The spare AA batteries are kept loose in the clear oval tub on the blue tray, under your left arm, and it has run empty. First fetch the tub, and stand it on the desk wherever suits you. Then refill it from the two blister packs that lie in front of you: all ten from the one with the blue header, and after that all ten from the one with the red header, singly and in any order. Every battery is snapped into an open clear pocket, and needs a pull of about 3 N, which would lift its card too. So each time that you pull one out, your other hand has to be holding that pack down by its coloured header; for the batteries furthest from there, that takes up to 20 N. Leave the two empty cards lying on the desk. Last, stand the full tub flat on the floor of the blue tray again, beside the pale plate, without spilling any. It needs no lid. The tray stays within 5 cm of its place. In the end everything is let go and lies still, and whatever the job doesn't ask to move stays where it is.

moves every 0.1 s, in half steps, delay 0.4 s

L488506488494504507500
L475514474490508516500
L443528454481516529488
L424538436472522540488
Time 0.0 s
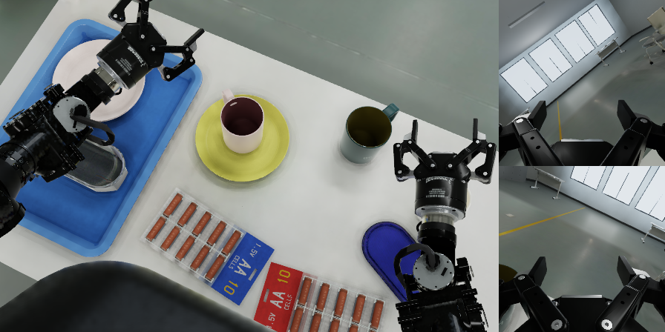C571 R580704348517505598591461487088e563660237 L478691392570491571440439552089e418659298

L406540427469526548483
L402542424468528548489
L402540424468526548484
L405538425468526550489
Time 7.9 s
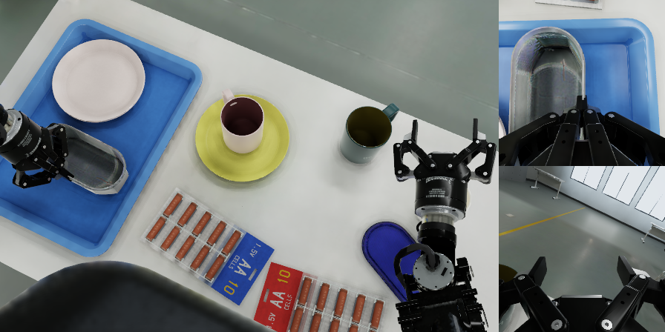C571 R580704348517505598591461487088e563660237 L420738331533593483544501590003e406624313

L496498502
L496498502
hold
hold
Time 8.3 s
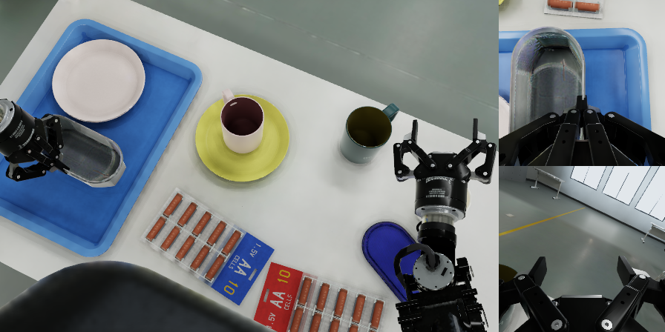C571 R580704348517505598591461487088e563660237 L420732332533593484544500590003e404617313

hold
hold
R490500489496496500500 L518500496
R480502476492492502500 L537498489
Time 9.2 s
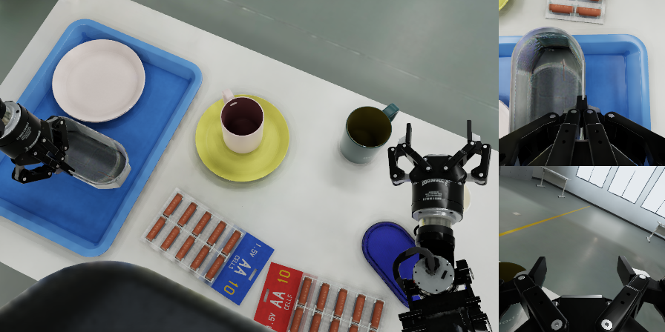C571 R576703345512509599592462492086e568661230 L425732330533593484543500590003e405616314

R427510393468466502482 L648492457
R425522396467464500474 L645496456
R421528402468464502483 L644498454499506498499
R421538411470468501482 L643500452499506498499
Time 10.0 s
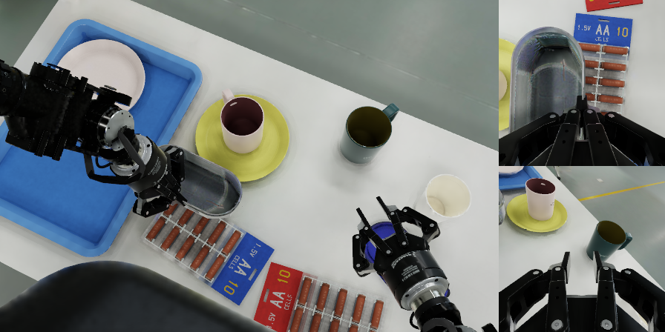C571 R545710307468549581584474548030e588651203 L477730316533593484543500590003e428615320

R409558448478474504493 L616536454e578570463
R422550457479478503494 L561558465
R434538467484482503500 L527564476
R455526479490488502495 L503554488
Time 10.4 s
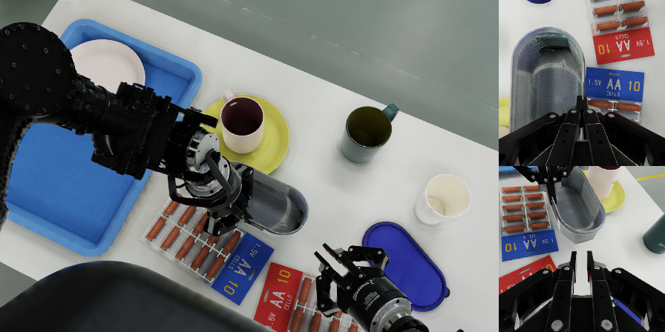C571 R525723289451564559570489570012e587652206 L509730308533593485545499589003e447623317

R469518486494492501500 L501538488
R485508496 L498520492
R493502499 L499508494e494514496
L501502497e495510498
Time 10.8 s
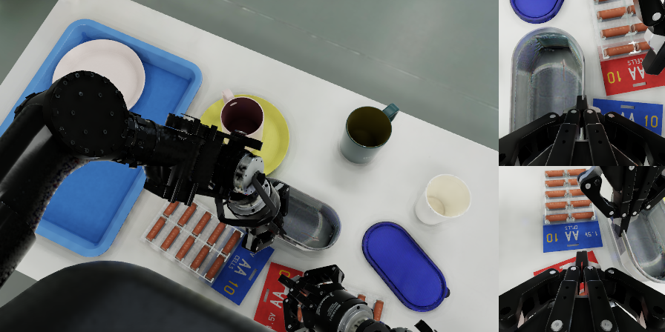C571 R514731282443569545561499579001e584655210 L517740304533593484545499589002e456633312

L499504498
hold
hold
hold
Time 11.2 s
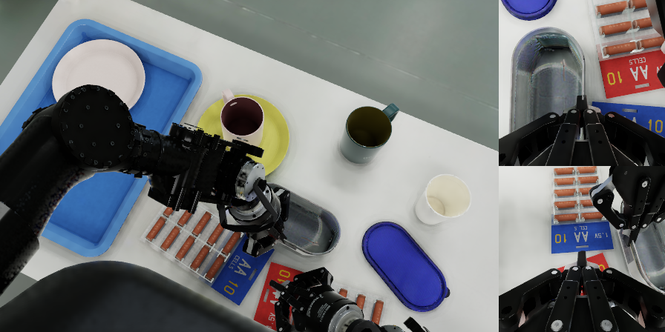C571 R511732280442570542559500580000e582656212 L517743303533593483546500589002e457637310

L499502498500500500521
L499502498500500500521
L500500500500500500515
hold
hold
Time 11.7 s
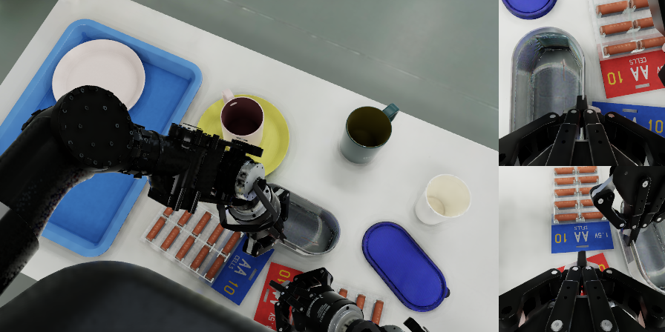C571 R511732280442570542559500581000e582657212 L517744303533593484546500589007e456637310

hold
hold
L493468503
L486436507
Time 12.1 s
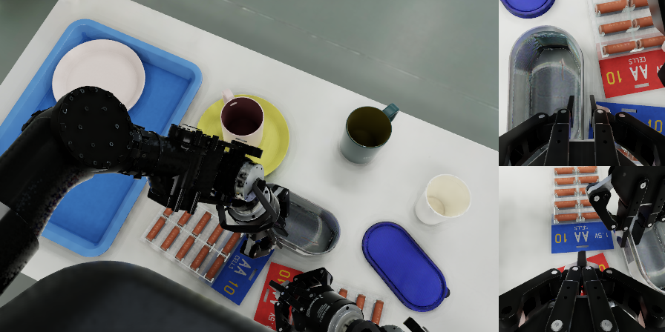C571 R511732280442570542559500581000e582657212 L517744303533593483546500589021e456636311

L458428520506522499500
L434438524513544500500
R477514517 L414466523521560501500
R453528536 L407486519523572502500e472448515
R426540550 L403496515523576502500
R415550558 L404498512523576502500
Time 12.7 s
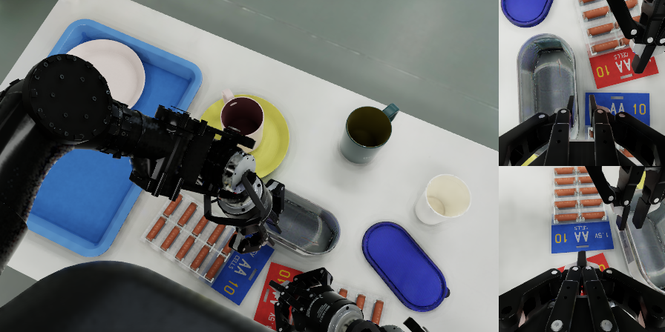C571 R511732280442570542559500581000e581657213 L511733303530593482556498583021e451628315

R437548541 L404498512521574503500
R463544520 L408498510521576503500
R489532505 L407498513522576501500
R494514501 L407498509521576501500
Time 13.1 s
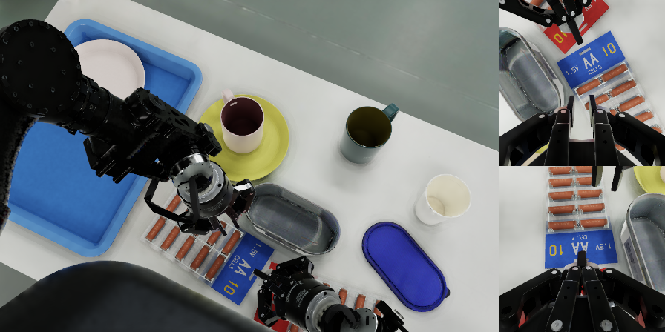C571 R502740287443571542560500580000e574662219 L492731306520597484590488541021e446617318

R501508497 L415506507521572503500
R507512492 L426514506521572501500
R507510492 L455536499510540502500
R507510492 L480554494501510502500
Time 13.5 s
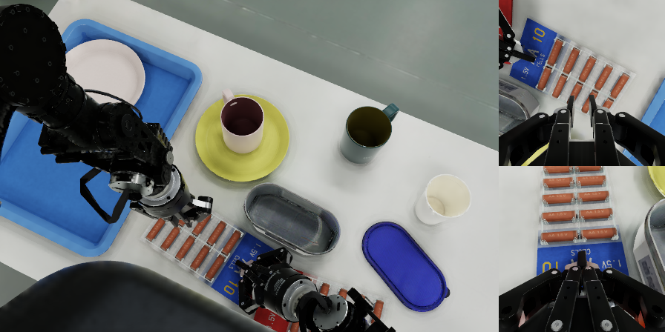C571 R496748291443570542559500580000e564665225 L472732309511599492598488483021e445610319

R507510492 L492540493e490540502
R507510492 L491516491e488518503
R507510492 L495502498
R507510492 L496500500
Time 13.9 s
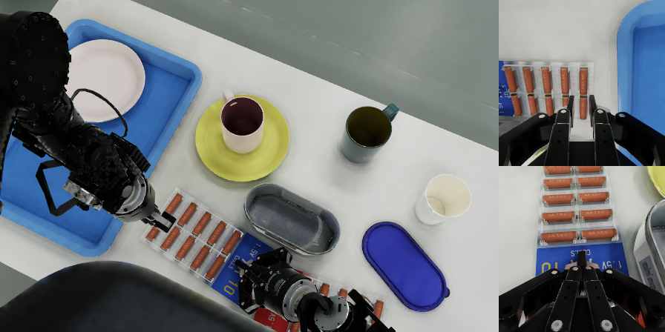C571 R496748291442569543559500581000e564665225 L460736311509600500585493447021e446611319

R507510492 L496500500
R507510492 L496500500
R507510492
R507510492
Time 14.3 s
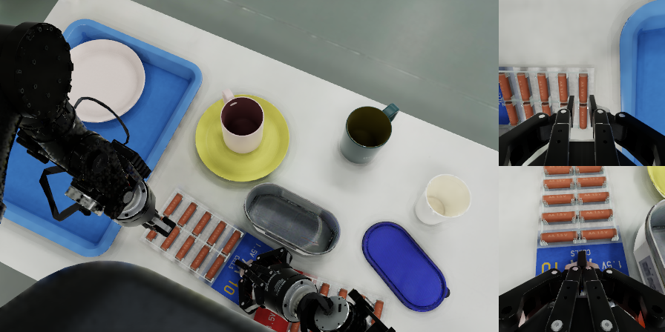C571 R496748291441569543559500581000e564665225 L459740310508600499584493447021e446616319

R507510492
R507510492
R507510492
R507510492
R507510492
R507510492 L502526499
R507510492 L504552498
R507510492 L507556492
R507510492 L506546490
R507510492 L506526493
R507510492 L505508496
R507510492 L506500499
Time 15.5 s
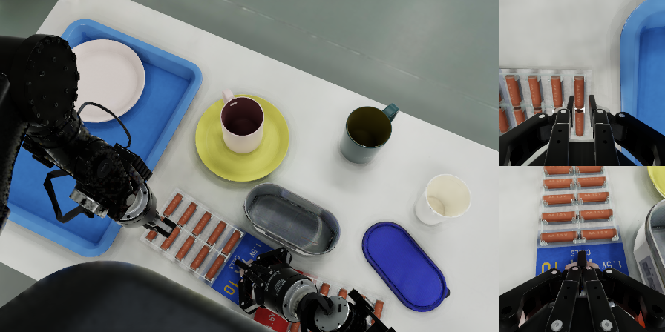C571 R496748291441569543559500581000e564665225 L459746311508600500585493447021e446620318

R507510492 L506500499
R507510492 L506500499
R507510492 L507500501
R507510492 L504500500
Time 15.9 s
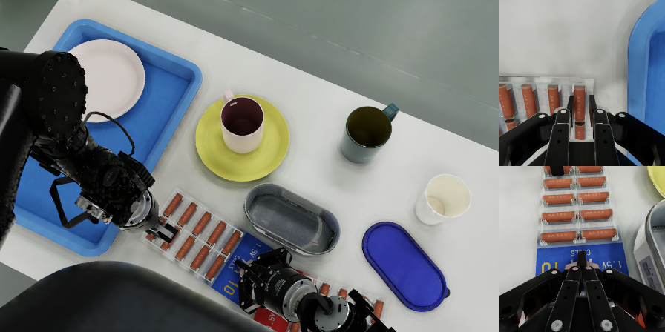C571 R496748291441569543559500581000e564665225 L459750309508600499584493447021e446625317

R507510492
R507510492
R507510492
R507510492
R507510492
R507510492
R509512491 L500500500500498500479
R511514490 L500500500500498500479
R513514490 L498492501500500500488
R512516488 L499484503500500500488
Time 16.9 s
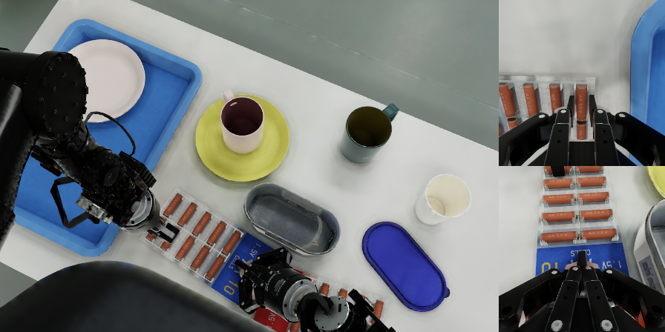C571 R496748291441569543559500581000e564665225 L460750310508600499584493447021e446625317

R513516490 L504444509500500500488
R513516490 L508408512
R506506493 L559410527506496493490
R499498498 L606426536509492487490e505444497
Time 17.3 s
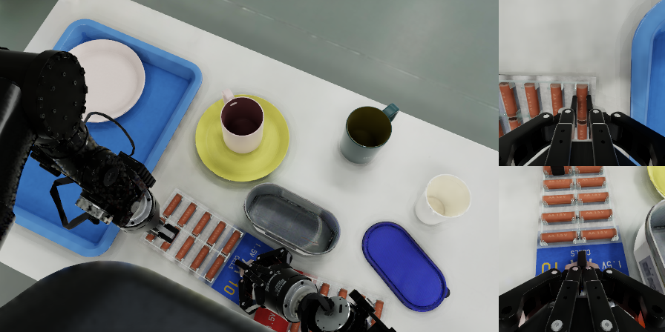C571 R496748291441568543559500581000e563665225 L460749309508600499585492447013e446623318

L635458534509494482490e520484495
L636484531510492484490
L641498527510492484490
L643500521508494483490
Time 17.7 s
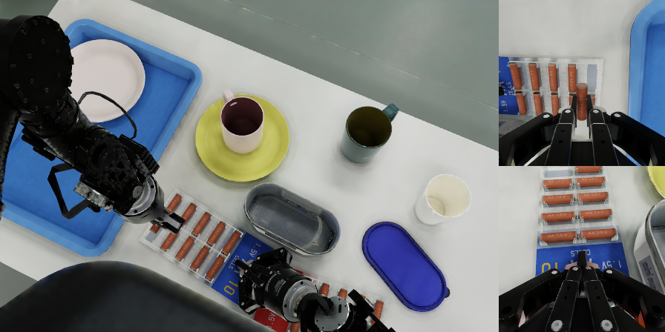C571 R496748291442569543559500581000e563665225 L468735311511599500585490449013e447612318

Re507494510 L622532515507496488490
Re507494510 L605564506505496491490e536600472
R504500503 L558576488e515602475
L516576486
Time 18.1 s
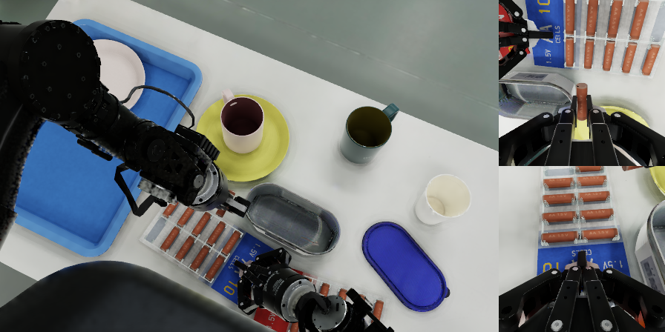C571 R496748291442570542559500581000e564665225 L497731317523597508587483453013e454614316

L499544489
L501516493
hold
hold
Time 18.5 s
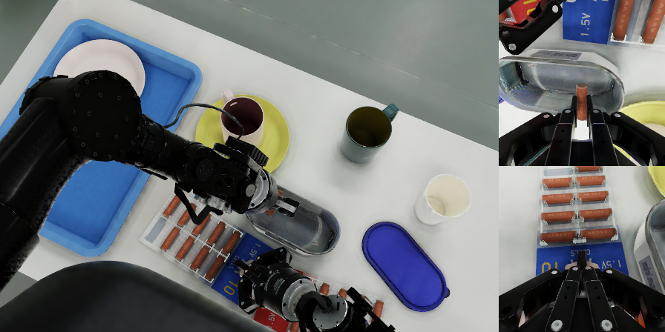C571 R496748291442570542559500581000e564665226 L514741319529595511587479455013e460628312

hold
hold
L498496501502500499514
L498494501502500499512
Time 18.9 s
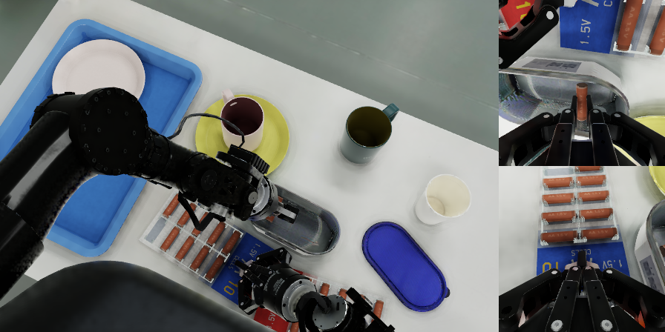C571 R496748291442570542559500581000e564665226 L515745318529595511587479455013e461633310

L488464503500500500509
L478434506e461448534
L433432516501502506500e435438541
L384450521499504512500
L359474524499504516500
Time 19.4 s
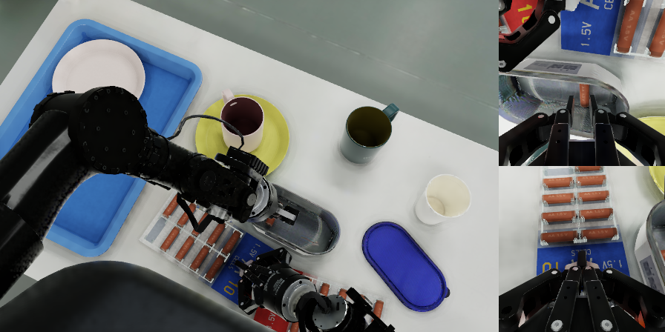C571 R496748291442570542559500581000e564665226 L514744317529595510587479455023e460631311

L358488523498506514500
L358510518497508517500
L360524517496506520500
L409554508496502511500
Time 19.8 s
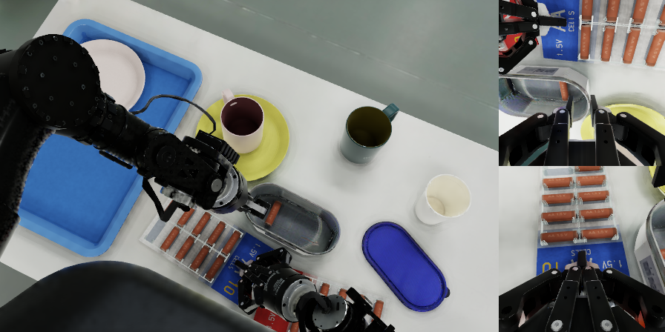C571 R496748291442570542559500581000e564665226 L494733318522597508586485451024e447620318

L453582500
L481574493
L492556488
L500526496
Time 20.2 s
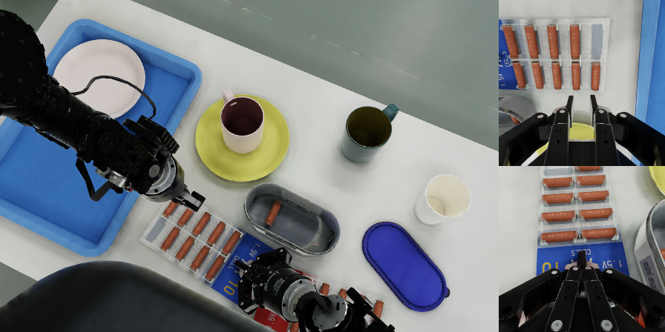C571 R496748291442570542559500581000e564665226 L471737321512599505584492447024e438617320

L500508496
hold
hold
R506508495 L503500501500500500476
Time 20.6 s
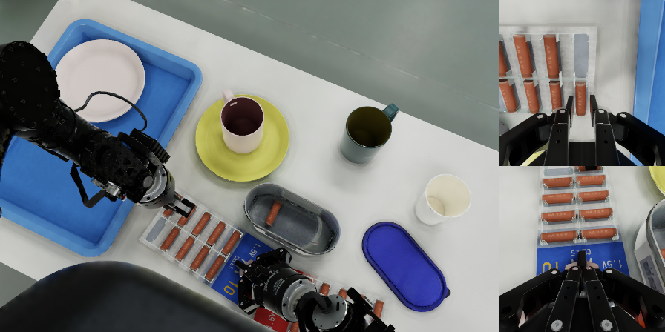C571 R496748291442570542559500581000e564665226 L467750321512599504585492448024e438627318

R511514490 L503500501500500500476
R513516490 L502492504500500500488
R512516488 L502484504500500500488
R512516488 L505446506500500500488
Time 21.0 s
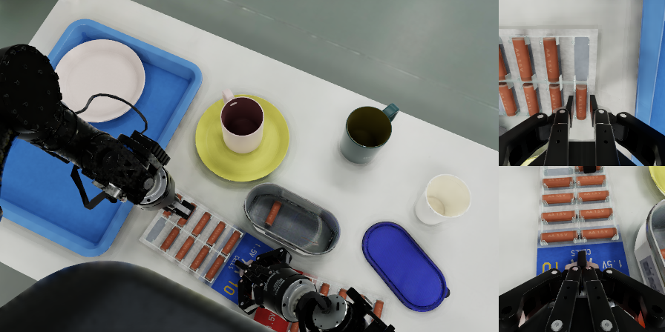C571 R496748291442570542559500581000e564665226 L467750321512599504585492448019e438628318

R512516488 L508414507
R504506494 L556410511503496492490
R497498499 L596422508504492485490
L624456497504494480490
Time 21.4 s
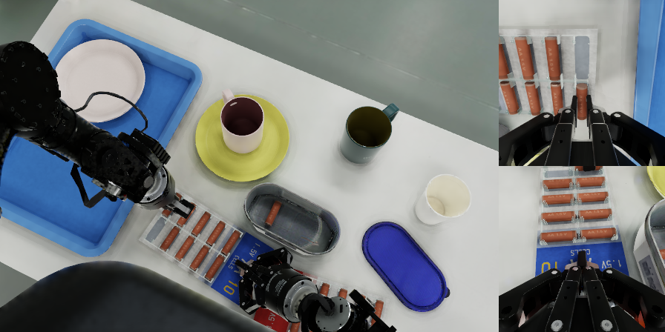C571 R496748291441568543559500581000e564665226 L467746320511599503585492447013e438624319

L633484492504494480490
L639498485503494483490
L637502482501494484490
L617536480500496487490
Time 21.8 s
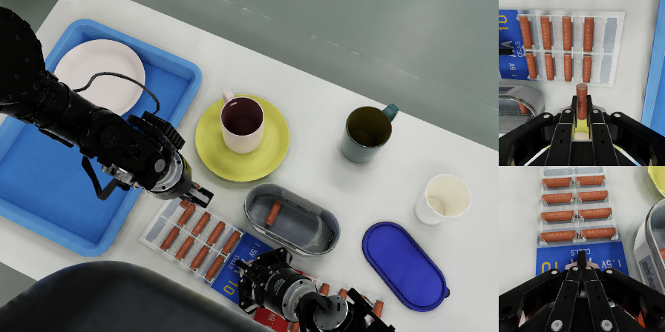C571 R496748291442570542559500581000e564665226 L480732321518598505586487451013e439615320

L594572480499496489490
L552578473e531590463
Re504494509 L521568475e511574468
Re504494509 L499540489
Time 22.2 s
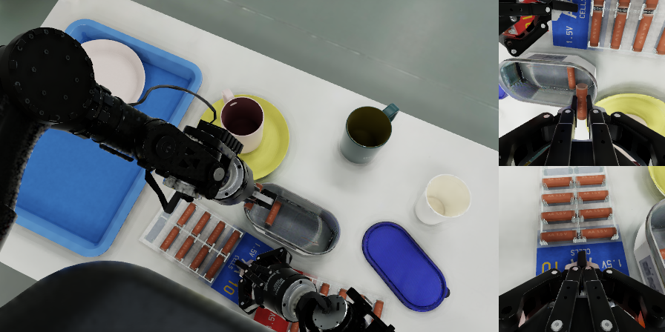C571 R496748291442570542559500581000e564665227 L508731320530595509586477454013e451621317

L500514491
hold
hold
hold
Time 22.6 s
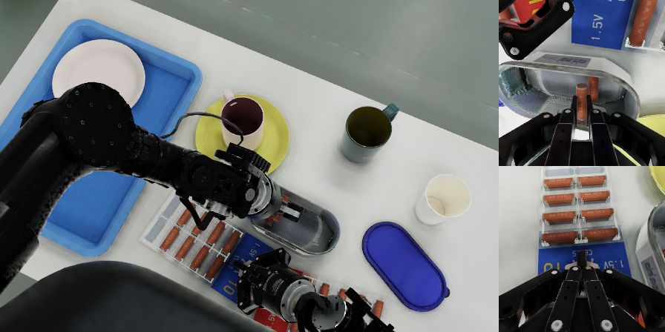C571 R495748291442570542559501580000e565664227 L517744317533594509586474456013e457635311

L502498499500500500514
L502494499500500500512
L488460499500500500509
L476428500
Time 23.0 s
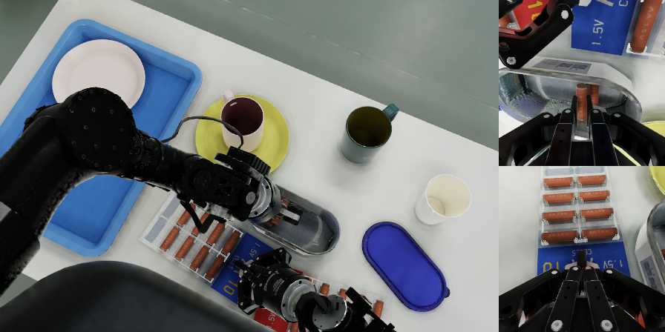C571 R496748291442570542559500581000e565664227 L517745317533594509586474456013e457636310

L425432500500504509500
L380452490497506517500e431434537
L353478483495506522500e429448527
L349492480495508522500
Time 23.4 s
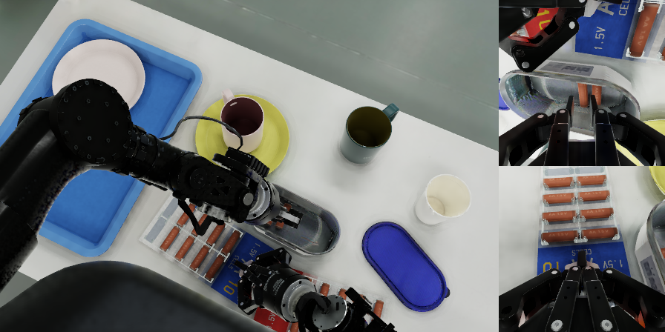C571 R496748291442570542559500581000e565664228 L516741315533594508586474456023e455633312

L350508478496510524500
L354516476494508525500
L399552479495504518500
L441584483497500508500e509558491
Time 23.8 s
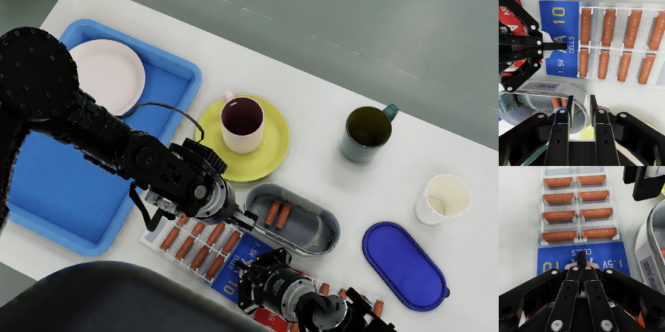C571 R496748291442570542559500581000e565664228 L493733310522597503586482451023e444622318

L475578485e519560489
L492556488
L501528493
L499510494
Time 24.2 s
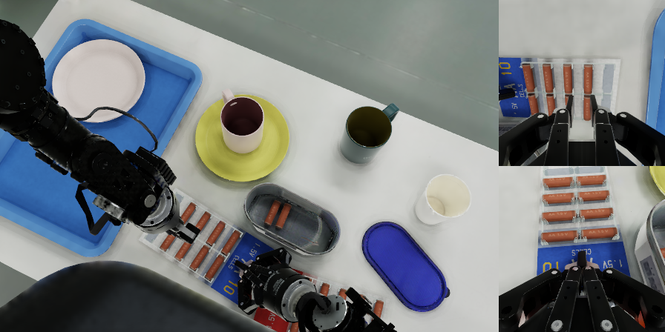C571 R496748291442570542559500581000e565664228 L469741307509600500585492448023e437621319

hold
hold
hold
hold
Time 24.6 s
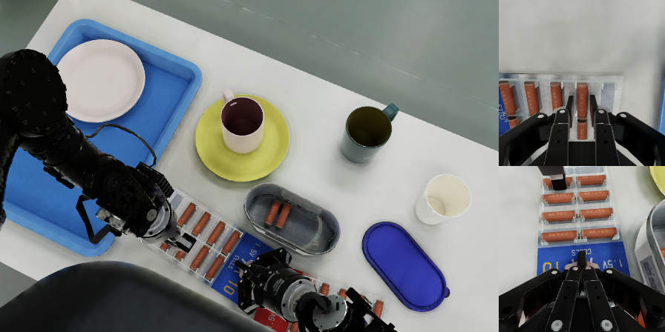C571 R496748291442570542559500581000e565664228 L467750305508600499585493448023e439630318

R505506496 L499500498500502500477
R512514492 L499500498500502500477
R511514490 L498492501500500500488
R511514490 L499484503500500500488
R511514490 L503444507500500500488
R511514490 L510406511
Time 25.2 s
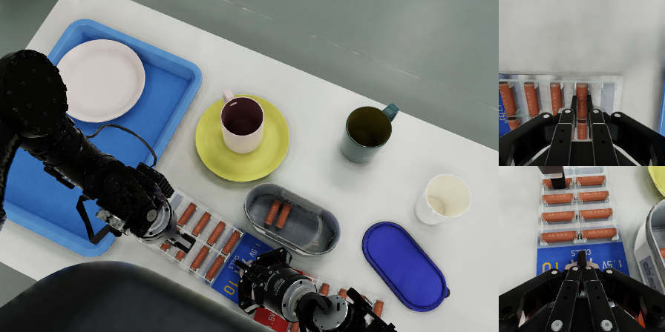C571 R496748291442569543559500581000e565664228 L467750305508600499585493447013e439629318

R505506496 L565408525503496488490
R497498499 L611428534505492478490
L636462531505492473490
L644486529505492473490
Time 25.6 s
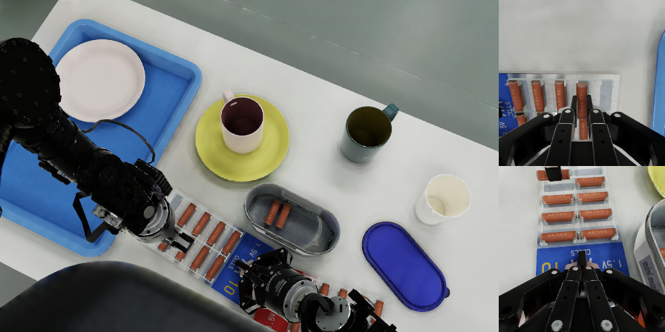C571 R496748291441568543559500581000e565664227 L467740304507600497585492447013e439624319

L647498521503492474490
L645500518501492475490
L628534508501494478490
L609566502500496482490
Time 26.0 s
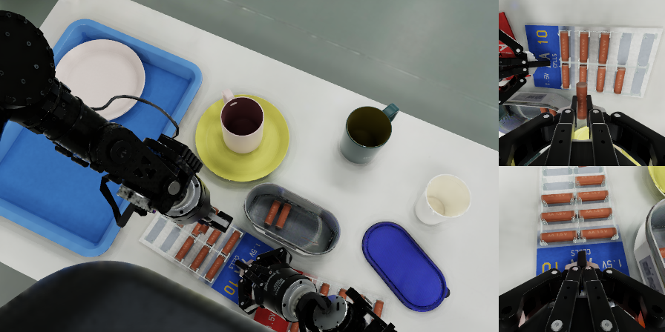C571 R496748291442570542559500581000e565664228 L494731311525597502585479452013e443619319

L562578486498498492490
L526572481
L505544487
L498516492
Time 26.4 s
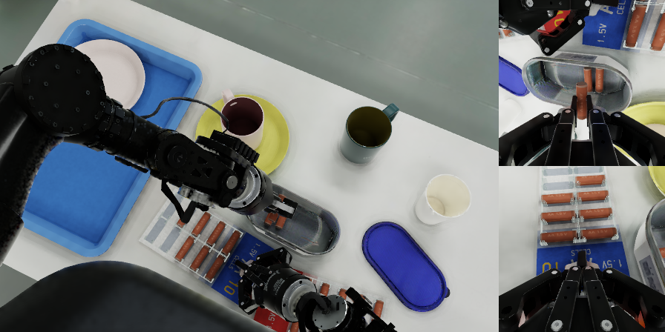C571 R496748291442570542559500581000e565664228 L518734316540592505583467456013e452627315

Le493508499
hold
L496502500
L496502502
